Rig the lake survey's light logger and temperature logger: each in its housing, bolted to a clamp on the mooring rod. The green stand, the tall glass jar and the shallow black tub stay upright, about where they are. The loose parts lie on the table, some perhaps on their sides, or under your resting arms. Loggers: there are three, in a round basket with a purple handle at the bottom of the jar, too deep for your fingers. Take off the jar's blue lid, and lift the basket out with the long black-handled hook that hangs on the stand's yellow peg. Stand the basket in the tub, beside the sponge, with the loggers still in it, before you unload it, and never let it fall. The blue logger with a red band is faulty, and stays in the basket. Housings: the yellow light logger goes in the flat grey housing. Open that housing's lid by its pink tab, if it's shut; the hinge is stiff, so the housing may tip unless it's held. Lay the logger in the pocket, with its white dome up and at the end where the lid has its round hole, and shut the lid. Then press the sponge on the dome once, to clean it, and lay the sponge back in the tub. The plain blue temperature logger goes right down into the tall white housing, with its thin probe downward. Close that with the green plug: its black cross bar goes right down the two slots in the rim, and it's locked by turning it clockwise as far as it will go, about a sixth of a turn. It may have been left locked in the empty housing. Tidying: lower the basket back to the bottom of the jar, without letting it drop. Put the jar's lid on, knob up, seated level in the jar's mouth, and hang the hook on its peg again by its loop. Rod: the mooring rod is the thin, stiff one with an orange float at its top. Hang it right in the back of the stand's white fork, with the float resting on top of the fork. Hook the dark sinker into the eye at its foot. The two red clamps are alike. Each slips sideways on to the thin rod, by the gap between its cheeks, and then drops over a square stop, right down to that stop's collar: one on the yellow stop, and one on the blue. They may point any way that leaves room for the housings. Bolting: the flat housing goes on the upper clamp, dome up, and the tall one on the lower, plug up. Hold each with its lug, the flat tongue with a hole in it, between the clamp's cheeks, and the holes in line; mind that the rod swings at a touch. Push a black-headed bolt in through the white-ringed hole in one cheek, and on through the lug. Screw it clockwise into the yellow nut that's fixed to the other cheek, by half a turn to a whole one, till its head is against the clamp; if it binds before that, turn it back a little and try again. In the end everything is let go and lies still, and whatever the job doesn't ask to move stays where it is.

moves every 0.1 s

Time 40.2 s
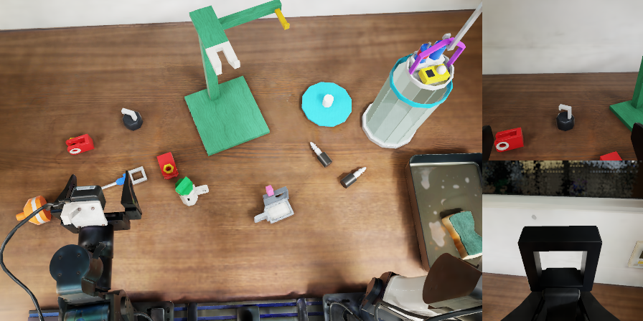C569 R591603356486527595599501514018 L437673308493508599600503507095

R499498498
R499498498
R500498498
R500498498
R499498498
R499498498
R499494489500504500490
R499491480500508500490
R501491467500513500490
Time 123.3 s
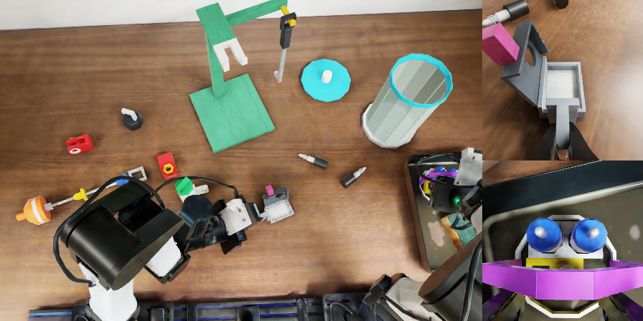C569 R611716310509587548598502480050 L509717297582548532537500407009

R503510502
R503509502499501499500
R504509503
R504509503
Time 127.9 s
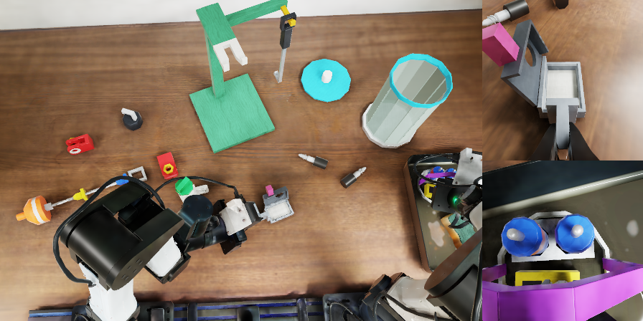C569 R613718309511589545597499477015 L509717297582548532537500407009

R513466509509500495490
R513464511509499495490
R512460511509498495490
R513455510510498494490
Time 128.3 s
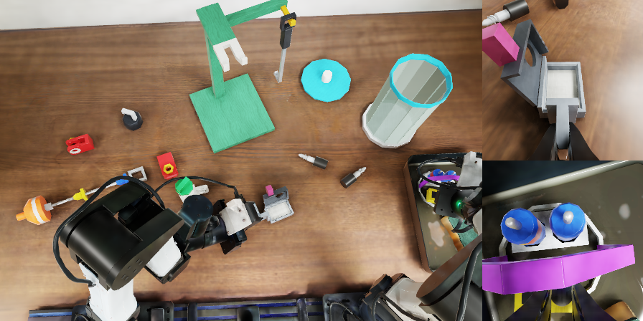C569 R612715306511590542597500475015 L509717297582548532537500407009

R515450510512498492490
R514448510512497492490
R512446512512497493490
R511443515512496494490
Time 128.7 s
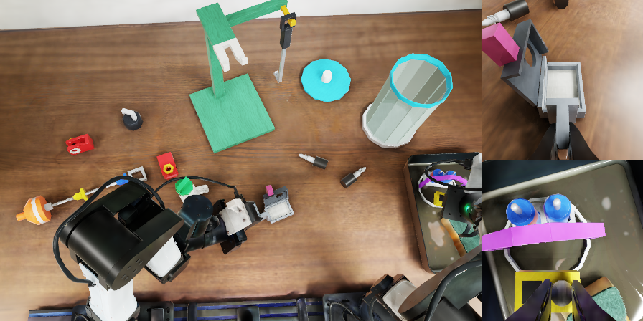C569 R613708302513590542597498474015 L509717297582548532537500407009

R510440516512496494490
R509439516512497494490
R494446516511496495490
R480452515510496496490
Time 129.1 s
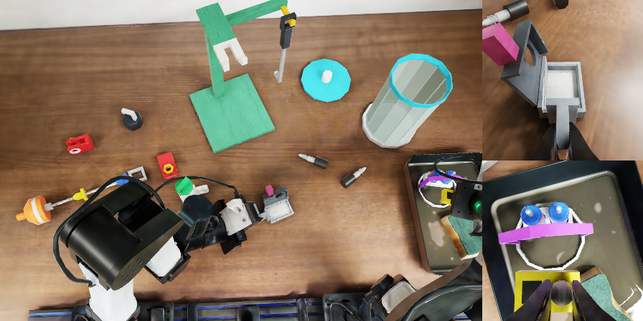C569 R611699301512590542597498476015 L509717297582548532537500407009

R469457515509496498490
R477462516509498498490
R476468512507499499490
R470471509505499500490
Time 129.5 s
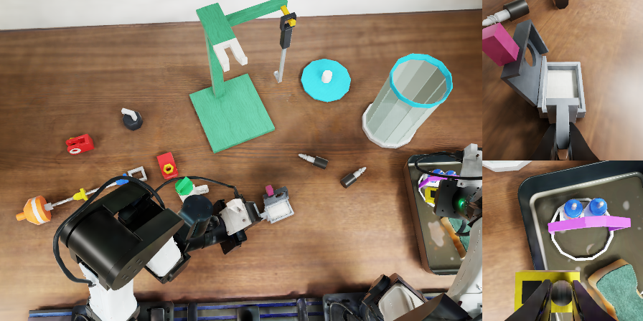C569 R600695301509591541598498481015 L509717297582548532537500407009

R464470507505498500490
R473472509507499500490
R472476508506499501490
R466479506504497501490
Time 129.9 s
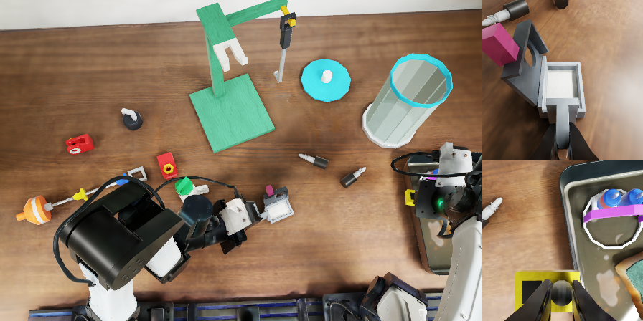C569 R589693300506593537599499486015 L509717297582548532537500407009

R460480505504495501490
R470480507506497501490
R470482507507496501490
R464485507506493501490
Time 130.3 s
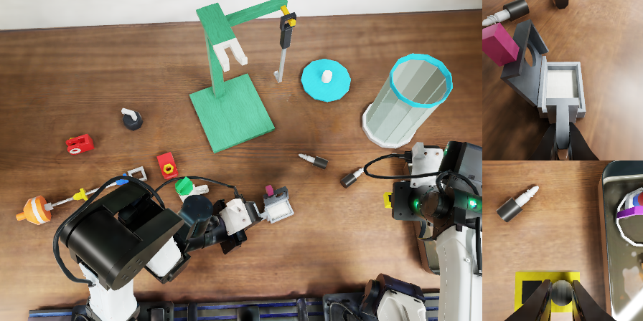C569 R578691299504593536600498496015 L509717297582548532537500407009

R456486506506491501490
R469487505506495502490
R470490504506496503490
R464492504506493503490
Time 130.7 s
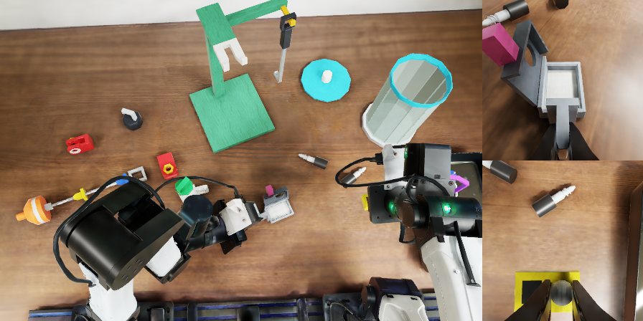C569 R567691299501593536600496508015 L509717297582548532537500407009

R455494504506489503490
R468491506507494504490
R468492508507496504490
R463495508508494504490
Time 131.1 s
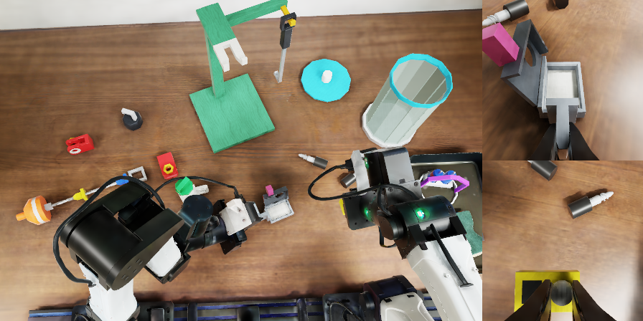C569 R556693299498593537598494521015 L509717297582548532537500407009

R454499506507491505490
R468497505505496505490
R468499505504498505490
R463501507506497506490
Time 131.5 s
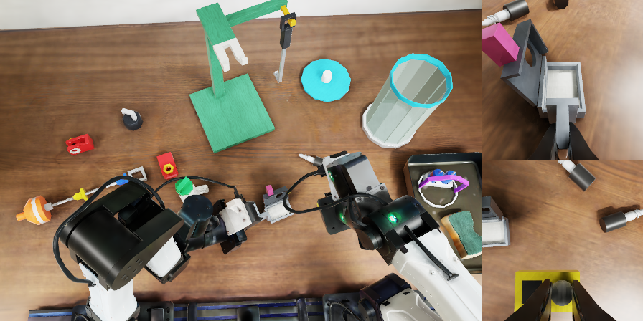C569 R545696299494592539595493531015 L509717297582548532537500407009

R455505505505495506490
R467501503504498506490
R468501504504499506490
R467501506505500507490
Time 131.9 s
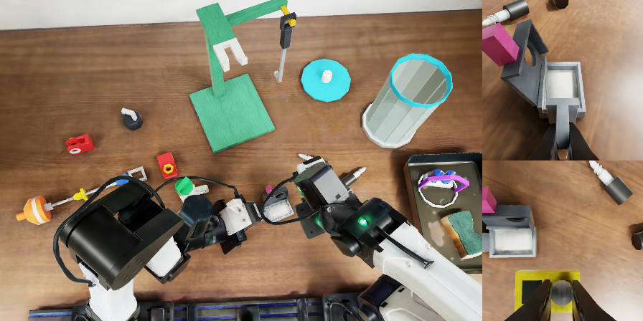C569 R535701299492591541593492537015 L509717297582548532537500407009

R465503505504499507490
R473501504503500506490
R479502505503501506490
R484503505502502506490
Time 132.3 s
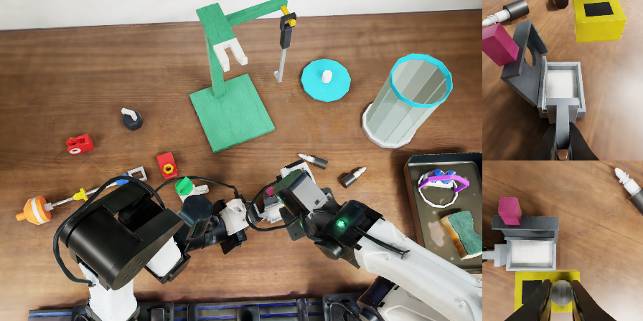C569 R530705300491590543592491538015 L509717297582548532537500407009

R486503505502501506490
R487498504502501506490
R486496504502500506490
R486496505502500507490
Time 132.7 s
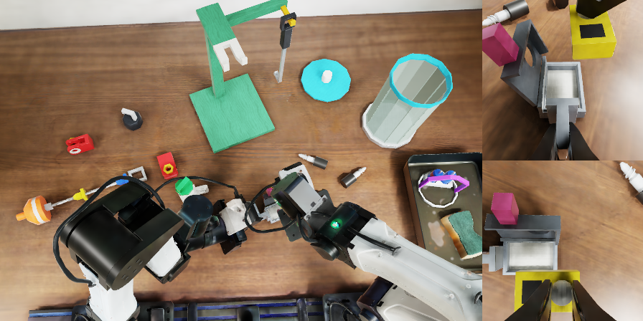C569 R529708300491590543592491538015 L509717297582548532537500407009

R486498505501500507490
R486499504501500506490
R486499505501500506490
R486497504501500507490
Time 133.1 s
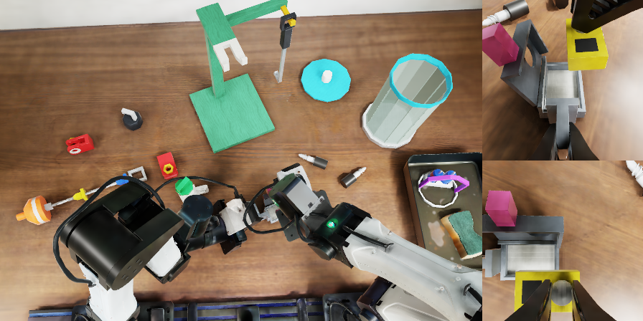C569 R529711301491590543592491538015 L509717297582548532537500407009

R487494504501500507490
R487491504502500507490
R486490504502500507490
R486490504502500507490
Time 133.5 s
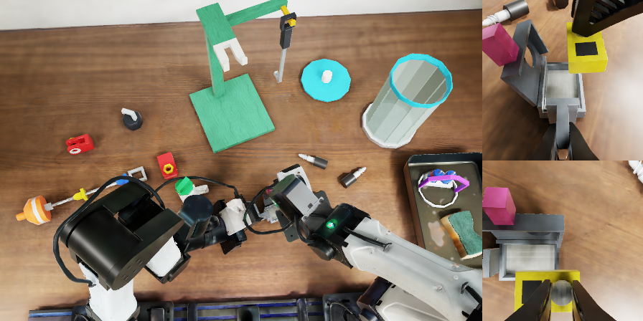C569 R529712301491590543592491537015 L509717297582548532537500407009

R486490504502500507490
R488491503501500506490
R490492503501500505490
R491492503501500504490
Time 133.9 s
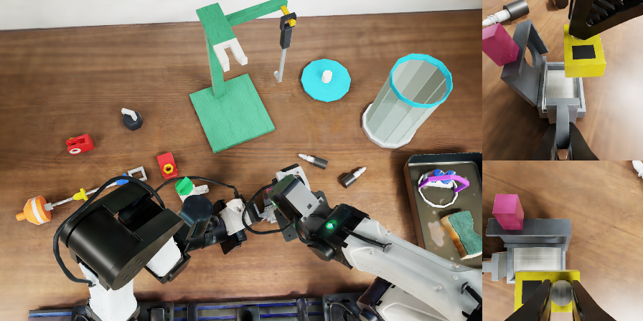C569 R527711301489590543593494537015 L509717297582548532537500407009

R492492504501499503490
R494492504
R497494503
R499497501
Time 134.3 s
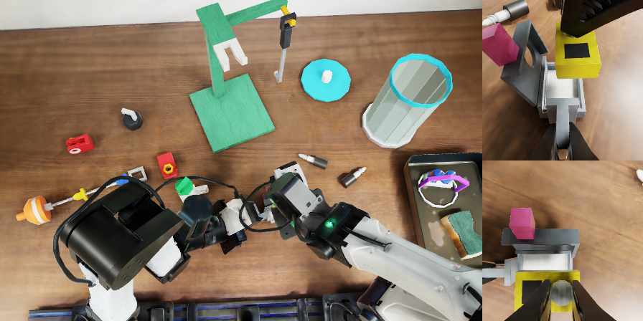C569 R525710301487589544593496537015 L509717297582548532537500407009

hold
hold
hold
hold
hold
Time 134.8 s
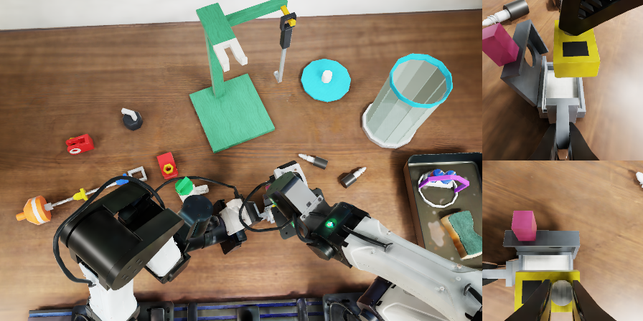C569 R525709302486589544593496537015 L509717297582548532537500407009

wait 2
R500503502503500501490
R498505503505500503490
R500507502505500502490
R507513495
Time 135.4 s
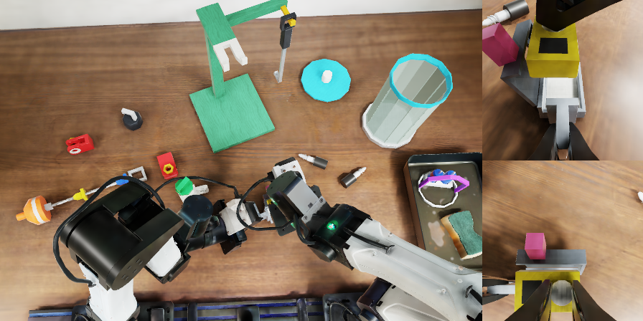C569 R523708304481585549593499537015 L509717297582548532537500407009

R509514493499500497490
R508512495
R508511495499501497490
R506508496
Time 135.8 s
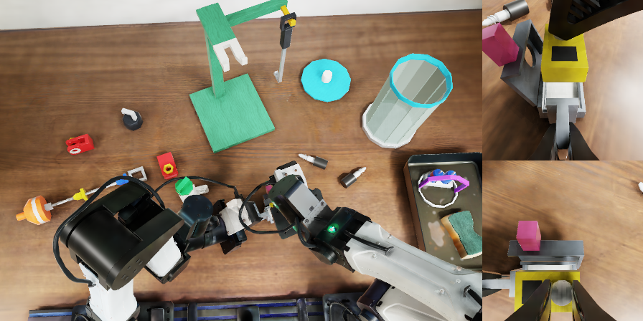C569 R524710303483586549593498537015 L509717297582548532537500407009

R504505498
R502504498
R501502499
hold
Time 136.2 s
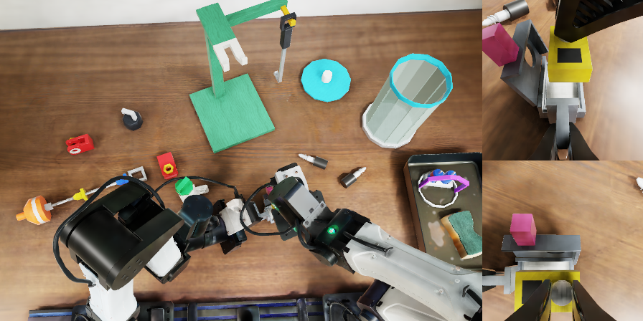C569 R525710302484586549593497537015 L509717297582548532537500407009

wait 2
R500502500
R499503500
R500504500
R501504499
R501503499
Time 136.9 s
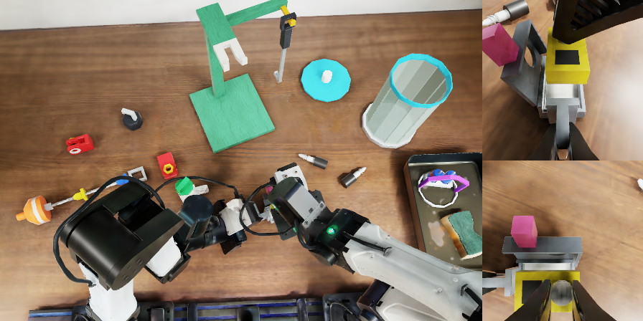C569 R524711303484586549593497537015 L509717297582548532537500407009

R501502499
R501502499
R501502499
R501502499
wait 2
R500504500
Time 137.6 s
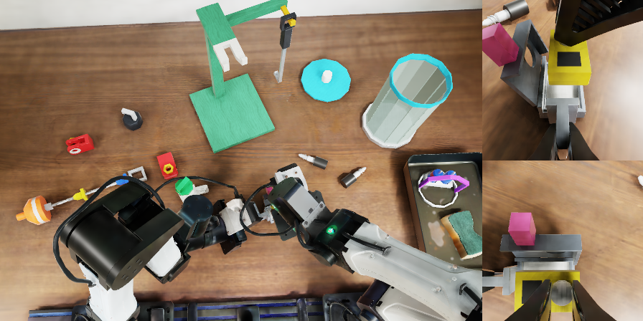C569 R525711302484586549593497537015 L509717297582548532537500407009

R501508499499500499490
R501508498
R500507499
R498506501
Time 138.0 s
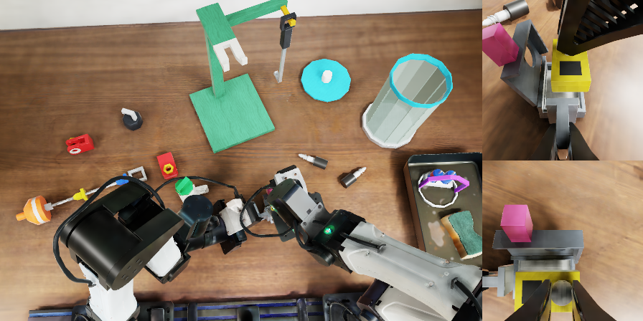C569 R525714302485587548593496536015 L509717297582548532537500407009

R499506501
R498506501
R497506502501499501490
R496504502
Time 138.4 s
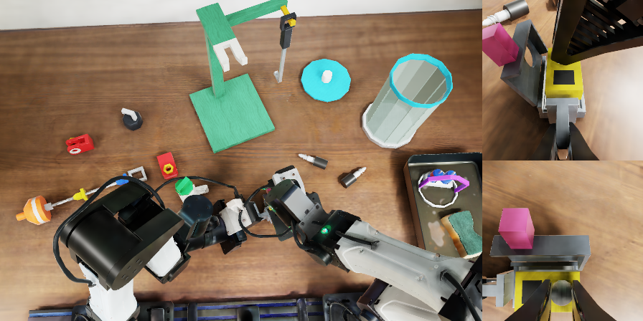C569 R524716303484586548593497536015 L509717297582548532537500407009

R499503500
hold
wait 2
R498500500
R497499501
